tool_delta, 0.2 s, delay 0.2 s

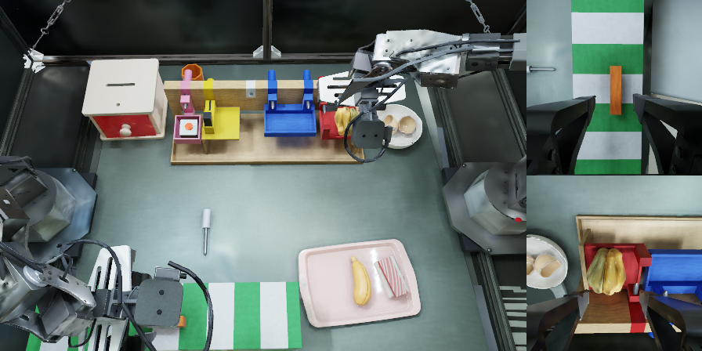R 170 627 466, -3 97 25, -100 -3 -3, 53. L -157 578 61, 34 94 0, 2 -1 -100, 37. Camera 770, 0 90 44, 100 -1 0

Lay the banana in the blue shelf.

R596534452495511500496 L500500500500500500501
